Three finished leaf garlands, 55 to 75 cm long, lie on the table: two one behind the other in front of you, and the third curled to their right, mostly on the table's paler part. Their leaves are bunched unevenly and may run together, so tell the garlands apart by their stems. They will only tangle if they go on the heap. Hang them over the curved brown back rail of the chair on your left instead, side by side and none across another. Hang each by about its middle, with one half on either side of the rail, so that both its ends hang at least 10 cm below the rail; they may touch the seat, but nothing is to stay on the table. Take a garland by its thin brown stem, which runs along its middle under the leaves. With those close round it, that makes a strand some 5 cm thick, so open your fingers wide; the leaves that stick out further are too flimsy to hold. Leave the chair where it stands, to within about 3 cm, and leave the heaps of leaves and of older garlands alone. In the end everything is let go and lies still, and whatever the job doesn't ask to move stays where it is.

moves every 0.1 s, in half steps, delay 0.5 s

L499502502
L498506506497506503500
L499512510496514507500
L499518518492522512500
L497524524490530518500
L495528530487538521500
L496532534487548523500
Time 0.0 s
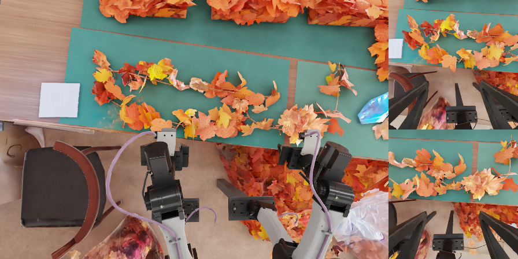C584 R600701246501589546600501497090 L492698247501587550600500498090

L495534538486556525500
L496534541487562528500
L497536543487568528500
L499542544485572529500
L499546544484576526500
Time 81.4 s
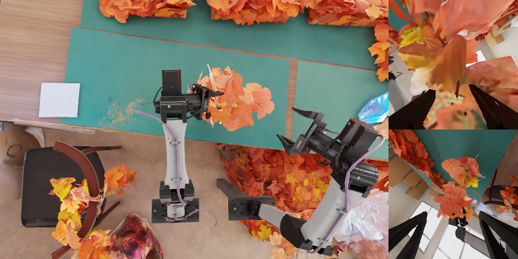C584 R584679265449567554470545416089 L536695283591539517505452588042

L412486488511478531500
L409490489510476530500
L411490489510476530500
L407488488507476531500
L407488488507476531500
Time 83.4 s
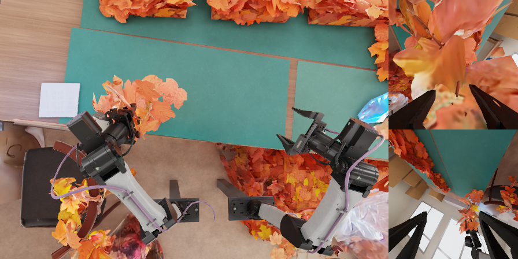C584 R584679265449567554470545416089 L468687272533570563482439577042

L397496466492472533500
L396500464490472532500
L394500463488472534500
L394496465489474534500
L390498462487474536500
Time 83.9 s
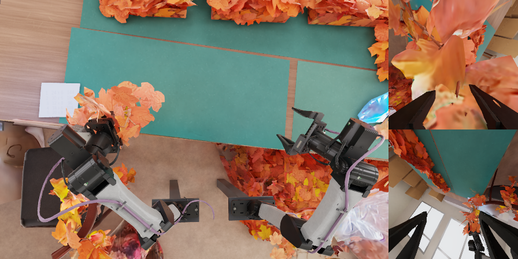C584 R584679265449567554470545416089 L452686265513575565479438576042

L387506459484472533500
L388510462484472531500
L388508457484472533500
L389506453482474532500
L391506454482474532500
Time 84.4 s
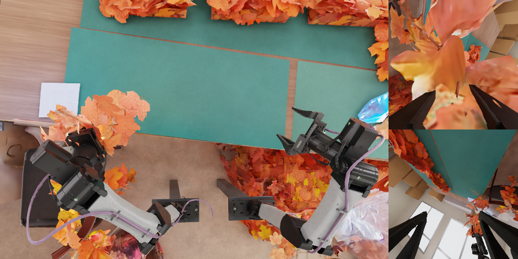C584 R584679265449567554470545416089 L437685257492579561475439575042

L389508451480474530500
L392508450480474530500
L394504451480474530500
L415500463484480526500
L421496470486484525500
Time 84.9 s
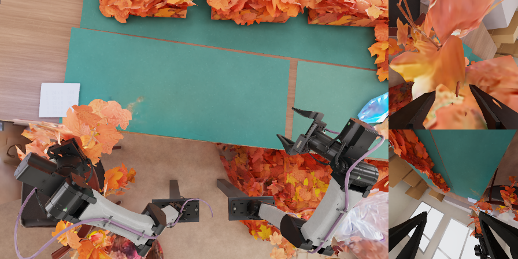C584 R584679265449567554470545416089 L422686248474581552471442576042

L429496472487486523500
L429496472487484521500
L433498473488486519500
L440498477488486519500
L446500479488488517500
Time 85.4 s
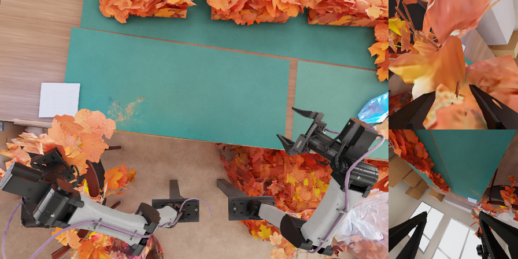C584 R584679265449567554470545416089 L410689239462583541466446577042

L449498482488488517500
L447498482491490516500
L445498481491490516500
L449498482491490516500
L455496488491490516500
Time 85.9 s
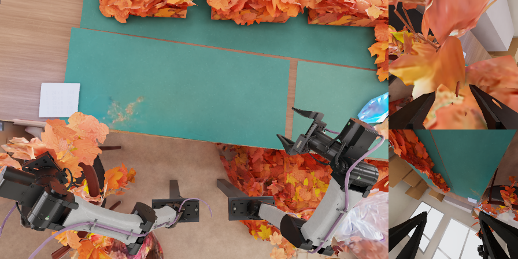C584 R584679265449567554470545416089 L404689235456582536465447578042

L461496492491492514500
L462496495493492515500
L464496495494494513500
L466498494494494513500
L470500495495494511500
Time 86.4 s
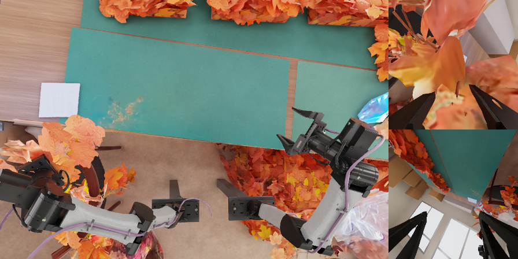C584 R584679265449567554470545416089 L401689233454582533464449578042

L478500495496496507500
L487502496
L494504498
hold
L502492499
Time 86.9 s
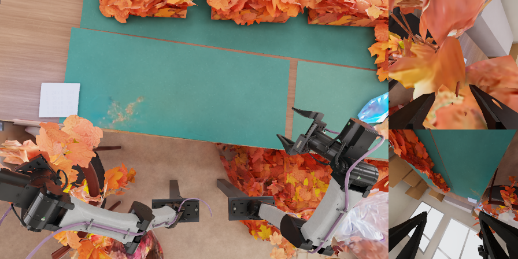C584 R584679265449567554470545416089 L398689232450581531465448578042

L502492499
L504496499
L504504499
L504506499
L504506499
